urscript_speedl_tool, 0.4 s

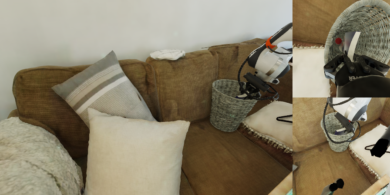R 616 615 932, -29 95 13, -61 -28 74, 23. Camera 842, 2 56 83, 100 -3 0

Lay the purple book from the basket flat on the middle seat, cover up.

speedl(in_tool([0.001, -0.002, 0.000, 0.00, 0.00, 0.00]), a=5)
rq_move(255)
